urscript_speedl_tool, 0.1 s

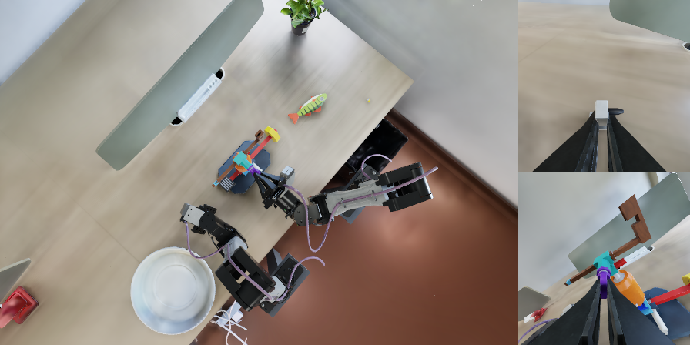R -3 929 85, -73 0 68, 56 57 60, 8. L -256 1141 -24, -78 50 38, 44 0 90, 9. Camera 1176, 0 100 10, 100 0 0

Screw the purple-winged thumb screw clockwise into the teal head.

speedl(in_tool([-0.010, -0.017, 0.000, 0.12, -0.07, -0.01]), a=5) # right
rq_move(255) # right
speedl(in_tool([0.000, 0.000, 0.000, 0.00, 0.00, 0.00]), a=5) # left
rq_move(255) # left
